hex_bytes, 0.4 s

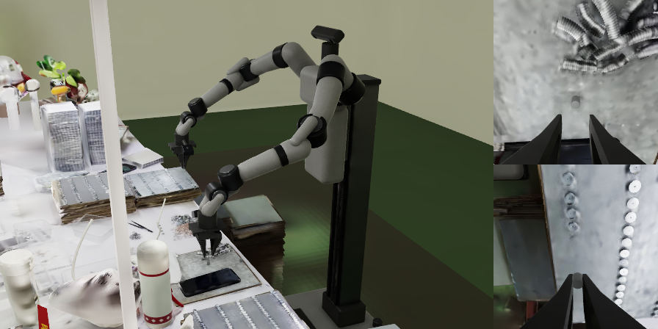R -256 747 2043, 1 100 0, -94 1 -34, 8. L -115 798 1420, 0 100 0, 94 0 35, 23. Camera 845, 0 34 94, 100 0 0

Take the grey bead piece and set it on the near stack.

81A7FC8B58018097F3F0580B7F688A800800800BBC
